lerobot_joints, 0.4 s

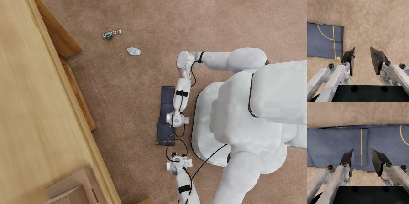R joints -12 77 -73 88 -49 8 -70, 244 48 74, 0 1 -100, -12 99 1, 31. L joints -23 -16 106 -122 46 -11 46, 195 298 167, -1 1 -100, -21 98 1, 31. Camera 363 163 1441, 3 -17 -98, -98 -19 0
{"right_j1.pos": -11.9, "right_j2.pos": 77.1, "right_j3.pos": -73.4, "right_j4.pos": 87.8, "right_j5.pos": -49.0, "right_j6.pos": 8.1, "right_j7.pos": -70.4, "right_grip.pos": 32, "left_j1.pos": -22.8, "left_j2.pos": -15.6, "left_j3.pos": 106.5, "left_j4.pos": -121.7, "left_j5.pos": 46.3, "left_j6.pos": -11.3, "left_j7.pos": 46.3, "left_grip.pos": 32}

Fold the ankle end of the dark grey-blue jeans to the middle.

{"right_j1.pos": -11.2, "right_j2.pos": 76.2, "right_j3.pos": -73.0, "right_j4.pos": 89.8, "right_j5.pos": -48.3, "right_j6.pos": 8.0, "right_j7.pos": -71.6, "right_grip.pos": 32, "left_j1.pos": -22.8, "left_j2.pos": -15.6, "left_j3.pos": 106.5, "left_j4.pos": -121.7, "left_j5.pos": 46.3, "left_j6.pos": -11.3, "left_j7.pos": 46.3, "left_grip.pos": 33}
